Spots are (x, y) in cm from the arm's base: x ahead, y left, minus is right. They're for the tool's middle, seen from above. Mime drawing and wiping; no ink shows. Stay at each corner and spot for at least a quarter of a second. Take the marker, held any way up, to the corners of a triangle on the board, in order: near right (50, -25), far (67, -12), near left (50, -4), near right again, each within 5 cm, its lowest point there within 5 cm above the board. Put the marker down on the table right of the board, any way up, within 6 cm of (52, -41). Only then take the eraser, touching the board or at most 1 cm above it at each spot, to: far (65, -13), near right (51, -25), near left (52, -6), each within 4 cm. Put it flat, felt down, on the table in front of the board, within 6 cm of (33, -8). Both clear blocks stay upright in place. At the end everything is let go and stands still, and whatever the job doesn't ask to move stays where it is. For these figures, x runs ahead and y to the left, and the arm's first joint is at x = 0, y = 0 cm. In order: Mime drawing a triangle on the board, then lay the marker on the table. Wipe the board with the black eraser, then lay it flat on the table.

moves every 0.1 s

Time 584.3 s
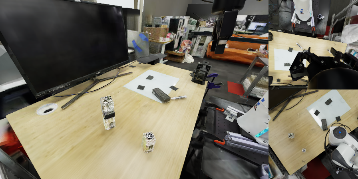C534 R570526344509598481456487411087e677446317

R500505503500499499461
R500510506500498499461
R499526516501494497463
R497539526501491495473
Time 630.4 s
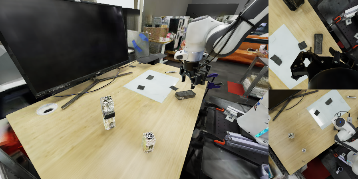C534 R587586394521597507530500405078e640440338

hold
hold
hold
hold
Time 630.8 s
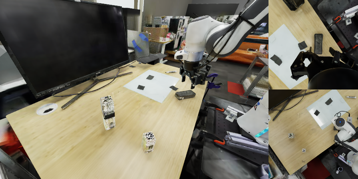C534 R587586394521597507530500405078e640440338

hold
hold
hold
hold
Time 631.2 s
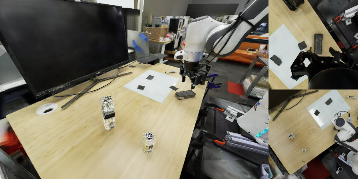C534 R587586394521597506530500405078e640440338

R499501502
R499500502
done
